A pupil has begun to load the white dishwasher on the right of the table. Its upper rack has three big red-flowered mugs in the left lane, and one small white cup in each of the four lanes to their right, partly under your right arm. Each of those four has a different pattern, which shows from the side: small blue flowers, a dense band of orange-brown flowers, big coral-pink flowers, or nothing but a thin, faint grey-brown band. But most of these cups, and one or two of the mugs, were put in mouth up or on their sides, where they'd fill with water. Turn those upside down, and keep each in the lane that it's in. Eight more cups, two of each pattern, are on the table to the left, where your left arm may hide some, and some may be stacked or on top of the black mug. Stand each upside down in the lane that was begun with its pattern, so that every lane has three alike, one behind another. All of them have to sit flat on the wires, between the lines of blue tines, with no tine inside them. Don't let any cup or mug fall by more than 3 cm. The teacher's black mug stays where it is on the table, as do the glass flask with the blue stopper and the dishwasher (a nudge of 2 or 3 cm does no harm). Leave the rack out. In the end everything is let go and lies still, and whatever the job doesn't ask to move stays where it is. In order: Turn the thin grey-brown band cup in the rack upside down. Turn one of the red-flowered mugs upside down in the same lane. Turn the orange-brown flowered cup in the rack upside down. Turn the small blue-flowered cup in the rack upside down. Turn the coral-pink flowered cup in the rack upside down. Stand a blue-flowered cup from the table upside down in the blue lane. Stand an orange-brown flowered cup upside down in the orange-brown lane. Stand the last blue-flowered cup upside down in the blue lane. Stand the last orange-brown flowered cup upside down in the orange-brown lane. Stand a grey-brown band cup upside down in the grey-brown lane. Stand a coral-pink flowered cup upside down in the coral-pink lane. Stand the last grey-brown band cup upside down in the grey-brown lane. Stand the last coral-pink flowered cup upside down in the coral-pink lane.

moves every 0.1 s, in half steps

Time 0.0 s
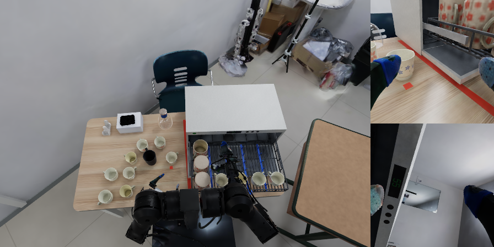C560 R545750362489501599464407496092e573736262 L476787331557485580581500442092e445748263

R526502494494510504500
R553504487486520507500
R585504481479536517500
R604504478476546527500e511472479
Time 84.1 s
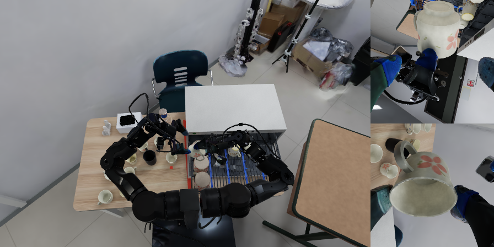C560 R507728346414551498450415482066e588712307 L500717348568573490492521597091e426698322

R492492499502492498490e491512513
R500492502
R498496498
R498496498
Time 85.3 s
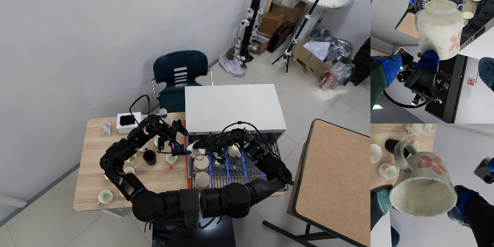C560 R507727346414551497450415481066e587713308 L501718346568573492492519598091e426699322

L525536480
L535544492498496502500
L536542498
L534536494500502500500
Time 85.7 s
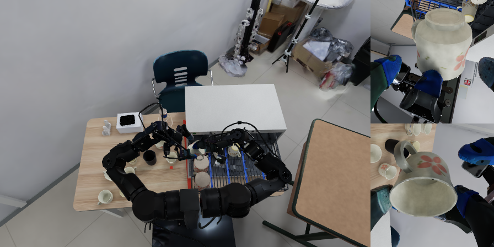C560 R507727346414551497450415481066e587713308 L507725345568573494489518598091e427701323

L526526498
L518518501500498500500e513524509
L510510503e508518504
L506504498
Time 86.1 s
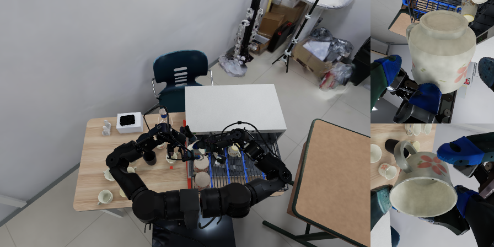C560 R507727346414551497450415481066e587713308 L510727346569572495488518598091e429704324

L502504498
hold
hold
L500502500500500500460
L500502500500500500460
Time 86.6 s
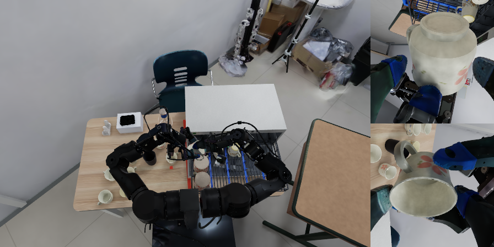C560 R507727346414551497450415481066e587713308 L510728346569572495488518598072e429704324

L500500500500500500460
L500500500500500500460
L500500500500500500460
L502500500500500500460
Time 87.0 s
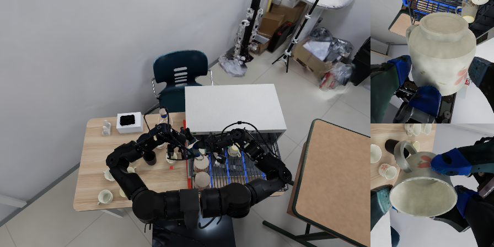C560 R507727346414551497450415481066e587713308 L510728346569572495488518598066e429704324

L500500500
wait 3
R502500500502500500526
R502500500500500500526
R520490505502502500522
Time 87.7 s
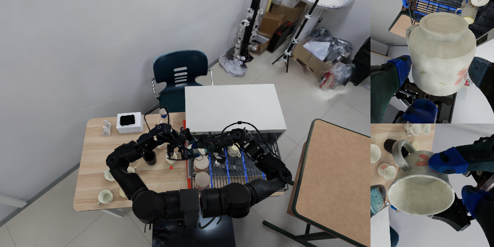C560 R507726345414551496451415481089e588713308 L510728346568573495488518598066e429704324

R539482510502506498505
R569466516502508498500 L503498520494490494490
R585452515502508498500 L504498538489478489490
R567492514506522502500 L505500552481464485490
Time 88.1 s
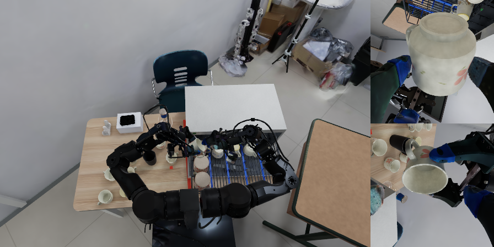C560 R519720348414550502450415482091e591707301 L510728350572570499479524595066e429706324

R542538507507534508500 L507498553475458480490
R518562505515542517500 L509496551472454474490
R507550516527548524500 L509496551470450472490
R507536520531548524500 L507498551470448472490
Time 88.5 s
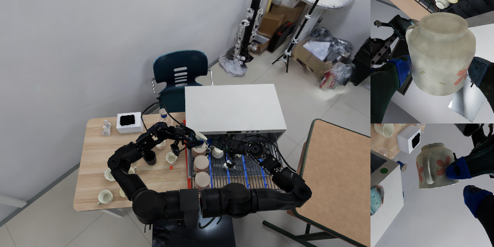C560 R523726353413532538458411480091e594698288 L513727360581557512456546577066e429710323

R511528523533548522500 L507498551470448474490
R511516521535546516500 L507498553470448474490
R505508516537542514500 L509494553470448472490
R493496518538536508500 L511494553472452472490
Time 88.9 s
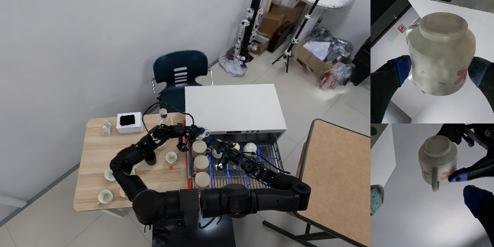C560 R526728359430507571460414469091e594697288 L514726371581547534442569544066e430715323

R481494519532530504500 L513496553474456474490
R476494533522520497500 L507500553477462481490
R475498547512512493500 L505500548481468485490
R488494533508506495500 L504498528491484491490
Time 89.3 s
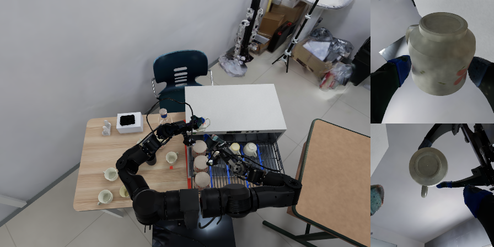C560 R521727366440498580454419464091e593707293 L515727381576545548442580517066e435719325

R497492514 L505496508498496496490
L502496500
L502496500
L502496500
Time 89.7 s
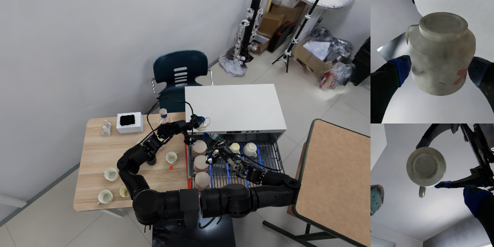C560 R521727367441498580454419463091e593709294 L515727382575544549442580516066e435719325

L502496500
hold
hold
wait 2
R496496504502498498500
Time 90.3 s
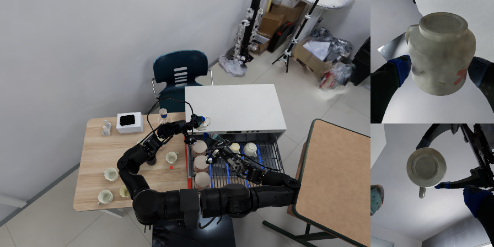C560 R521727367440498580453420463091e593709295 L515726382576544548443580517066e436719325

R489492509504500494500
R478490527
R469492542
R471496544
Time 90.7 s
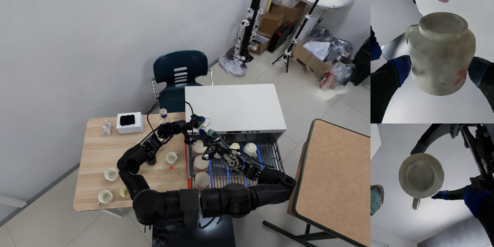C560 R516726372440497580451422460091e590714299 L515726382576544548443580517066e436719325

R478502539
R484504525498502498500
R491504517
R496502508
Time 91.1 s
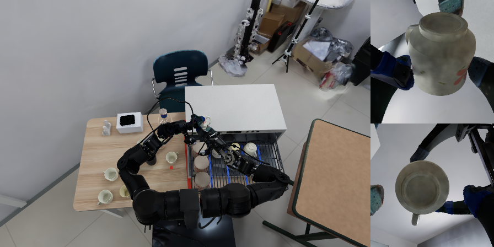C560 R513726377440498580450422461091e588718303 L515726382576544548443580517066e436719325

R498502504
hold
hold
R500502500498500498460
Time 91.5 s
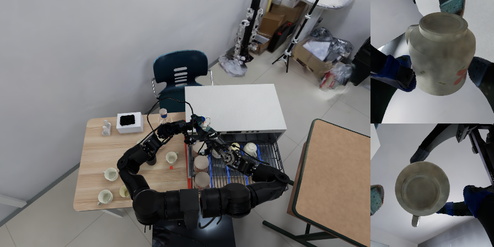C560 R513726377440499580450422461085e588719303 L515726382576544548443580517066e436719325

R500502500498500498460
R500500500500500500460
R500498500500500500460
R500500500500500500460
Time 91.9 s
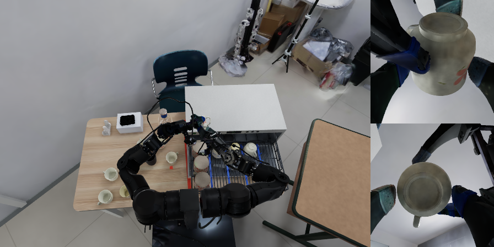C560 R513727377440499580449423462063e588718303 L515726382576544548443581517066e436719325

R502500500500500500460
hold
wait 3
L498500500500500500526
L498500500500500500526
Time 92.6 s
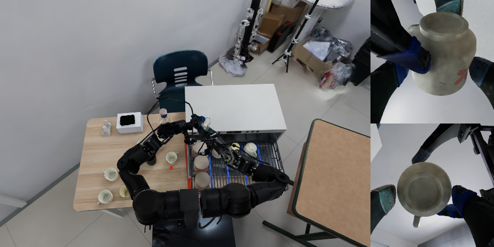C560 R513727377440500580449423462063e588718303 L515726382576543548443581517078e435719325

L483490491500500500521
L465482482502500500505
R518496505498510508490 L442476472498496496500
R535494512493520518490 L428478463494492494500e435484452
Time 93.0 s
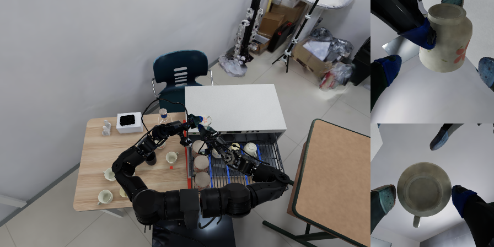C560 R516726378444498583451420465063e588718303 L509720377578540549446583517091e429719320

R553490515490534529490 L423520447477482477500e427512419
R561486516488540537490 L420560437464472462500
R571482517487544545490 L424608429451466453500
R579480517489548549490 L430632431447464451500
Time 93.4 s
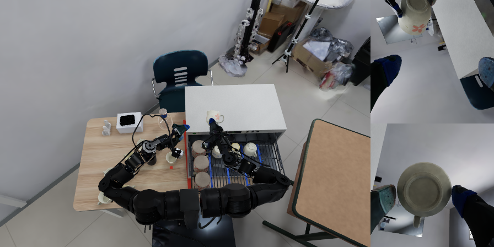C560 R530723383473494596468406485063e588719301 L497728367579526555473596493091e418723302

R585486511489550551490 L434644436447460445500
R586490505489548553490 L436652436446458442500
R592496498490548556490 L438664434444458442500
R595498494490548556490 L442670436443458444500
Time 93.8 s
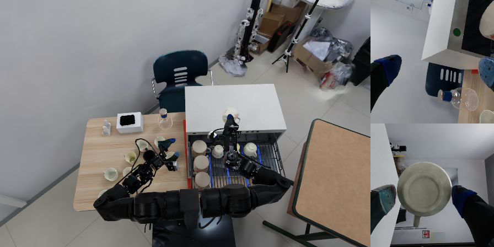C560 R550721384511499599505400498063e588721299 L485749359569511571520592466091e416728284

R595508490490546556490 L450668439445462446500
R595510486492546556490e499510486 L461650443453464443500
R599520480490546556490e501506482 L463642454457462443500
R598526478492546556490 L469636458459462443500
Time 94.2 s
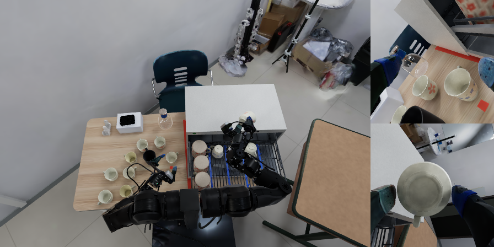C560 R570724381540516590545411496063e588722296 L475777351553509584563562454091e423737275

R598536474490544556490 L474626470462460441500
R600540472490544558490 L477618481464460442500
R598546470490546558490 L490594499467464444500
R596552470490546560490 L499574514473468446500
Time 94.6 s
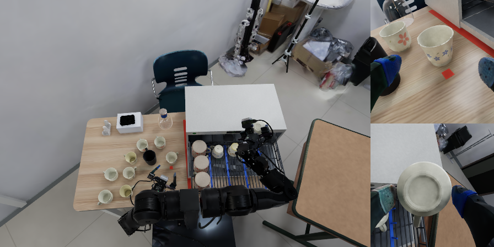C560 R589733375553544572576438482063e590719292 L470798348535515593591521463091e436747273

R594560470492544562490 L508538529485478459500
R596560472496546560490e489532479 L512514539490484471500
R592574476496546562490e478552495 L510500529495492484500
R581594479494544568490 L505500512499498492500
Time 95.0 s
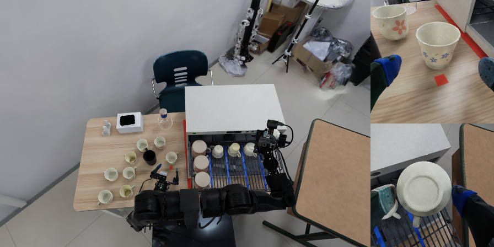C560 R608747370547570553587474457063e588723290 L471801354528515595596502471091e443751276

R565604486490538560490
R552598495493534552490
R524582504494520536490
R504568504497510522490
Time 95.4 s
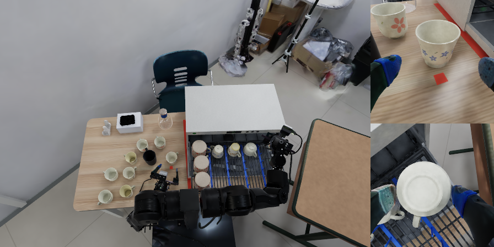C560 R616766368532586540581497441063e585728295 L471802353528515595596501471091e443751276

R496532508501500510490
R498510506
R500496506
R500496506
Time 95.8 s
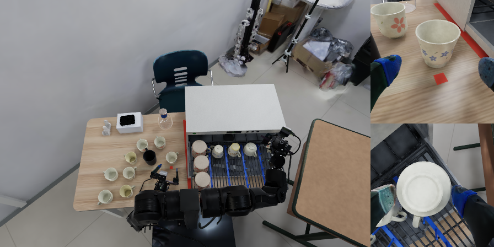C560 R615769368529587540580500440063e584730296 L471802353529515595596501471091e443751276

R500498504
R500498504
R500498504
hold
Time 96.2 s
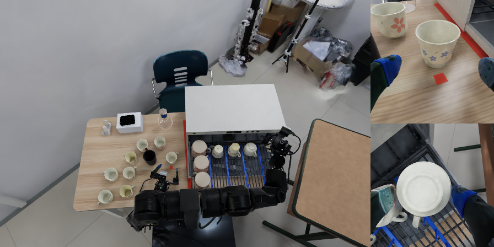C560 R615768369529586541581500441063e584730296 L471802353529515595596501471091e443751276

hold
hold
hold
R494512498 L499510512
R490526495 L500518526498498500500
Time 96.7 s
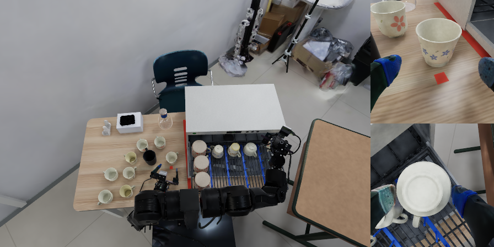C560 R615769369530586542581500441063e584730296 L471803354528516595596501471091e444751278

R491544491 L507514547
R495552492496502502490 L518506561502498498500
R501552492 L518502559
R498552494 L519500551
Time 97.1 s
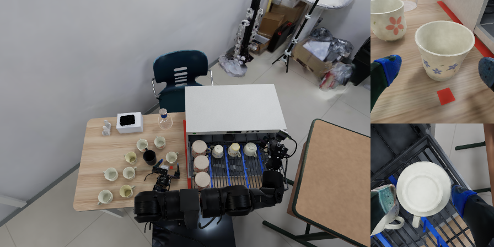C560 R614778368529587541580501441063e581733295 L472806364527516595596500473091e450753286

R498546498 L514498535
R498544500 L512498525
R500534500 L509498513
R500524500 L506500504
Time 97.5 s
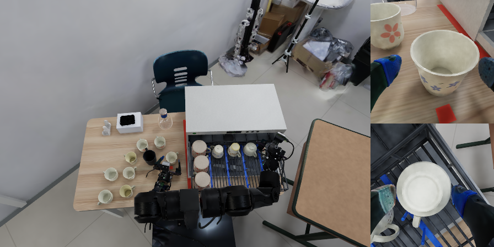C560 R614786368529587540580501441063e579735296 L474806368526515595596500474091e452753290

R502514502502500498490
R502508502
R500508500
R500506498
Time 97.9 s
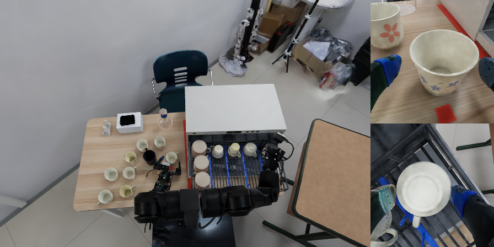C560 R615787368530586541580501440063e579736297 L474806368527515595596500473091e453753290

hold
hold
hold
R498502500500498500514 L500500500500502500460
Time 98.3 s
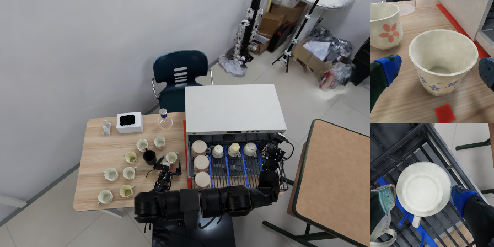C560 R615787368530586541580501441063e579736297 L474806368527515595596500473084e453753290

R498500500500498500511 L500500500500502500460
R498500498500500500509 L498500500500500500460
R500502498 L498500500500500500460
L498500500500500500460
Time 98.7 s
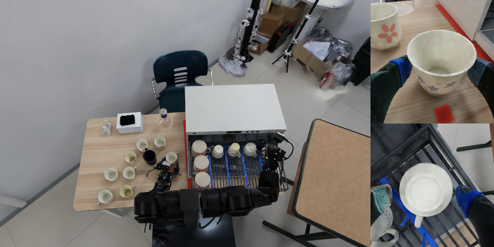C560 R615787369530586542581501441073e579736297 L475806368528515595596500472063e452753290

R500504496 L498500500500500500460
R497488492500498498500 L502480500502500498490
R491470489 L504462500504502496490
R487452483502498496500 L502438500506504492490
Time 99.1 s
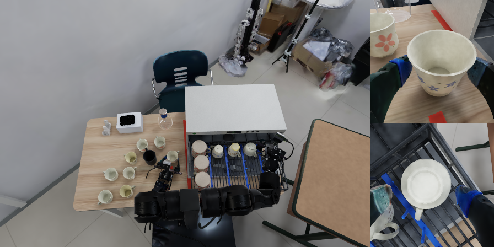C560 R614783367531585542581500442073e580735293 L477801368530514594595498470063e449753287

R483442479 L494434496504502492490
R458450473518484497500 L493416490504504476490
R436458470534470494500 L497408482501506460490
R406466472541454491500 L504406474499510452490
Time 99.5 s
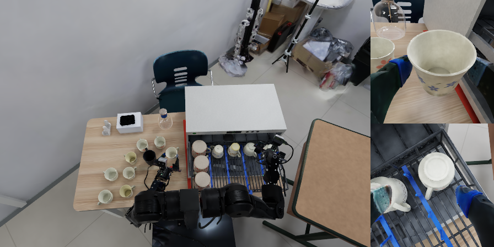C560 R605773363527575560589505454073e580735279 L477784367536506593592479466063e440750279

R387462483543446487500 L512412469497512448490
R378452492543440487500 L516414465497512446490
R376452494541438485500 L518414465500512444490
R374450494541436487500e475494450 L522410463500512442490
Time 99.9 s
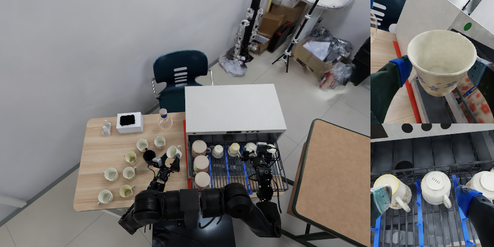C560 R580763362501550587600503497073e574735263 L481767360543491590573446459063e436747272

R368454490537432490500e482494465 L524410461500512442490
R365454485536432494500 L527404460500512442490
R361454483534430496500 L527402460500512442490
R359460475530426502500 L527396460502512442490
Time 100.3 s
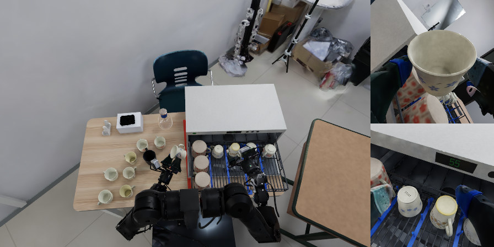C560 R552753360458527587589493545073e574734261 L486748353543473586542422454063e434745267

R362458471530424504500 L527396458500512444490
R368458468529426510500e545482549 L524404461499512450490
R372458462527428516500e548484567 L522410463501510458490
R383460455523428521500 L516430473500506470490
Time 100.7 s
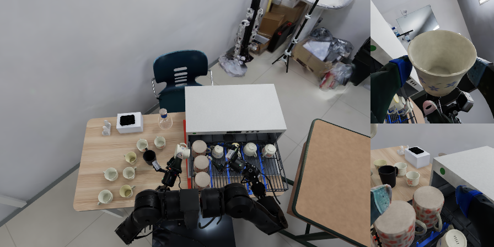C560 R525744352417506556555486582073e581732270 L490731347539460583514413452063e435744263

R391454455520430529500 L511446481499504478490
R416456459514440535500 L506474492499502488490
R435462456508446535500 L502490496
R462466470504466532500
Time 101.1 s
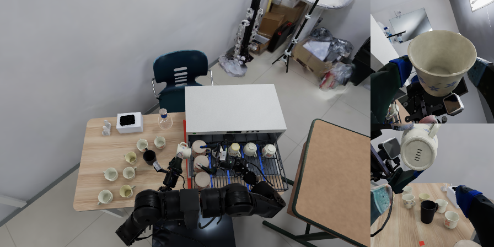C560 R508735342404479518521487597073e583733285 L491726345537458583507412452063e436744262

R481462485504482532500e496502536
R492476496501494520500e497502518 Le509502491
R496494500 Le509502491
hold
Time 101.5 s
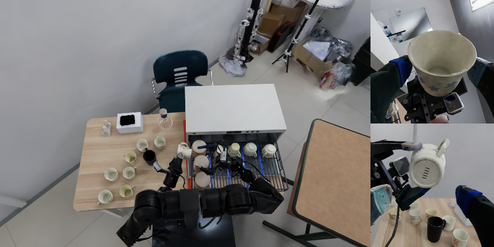C560 R506731340406468512517489598073e583733289 L491726345537458583507412453063e437744261

hold
hold
hold
hold
hold
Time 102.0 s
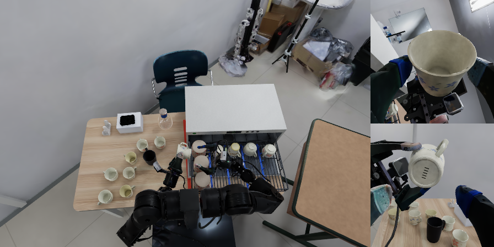C560 R506731341406468513517488598073e582733289 L491726345536458583506412453063e437744261

hold
hold
R486494501502498500513
R470486500502498502513
R460482499502498502507
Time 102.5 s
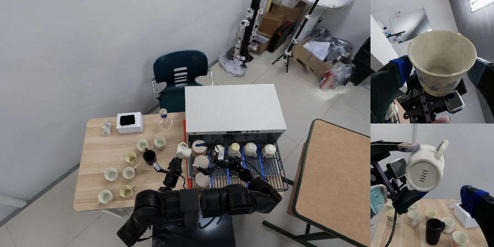C560 R503730341406468513517488598085e581734291 L491726345536458583506412453063e437744261

R460482501e496500528
R460484503e500494532
R462488502
R472492502500500498500
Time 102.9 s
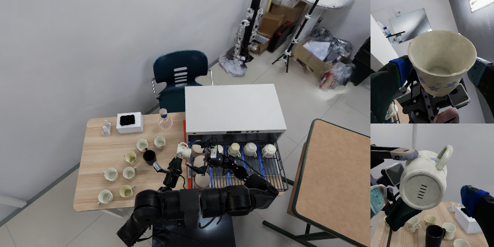C560 R495728343406468512517488598085e580735296 L491726345536458583506412453063e437744261

R480494505500502500500
R490498501e503492512
R496498498e507488510
hold
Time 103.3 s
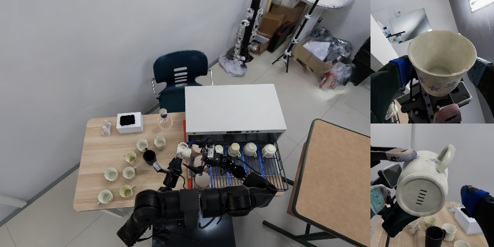C560 R493728343406469513518488598085e579735297 L491726345536458583506412453063e437744261

hold
hold
hold
hold
hold
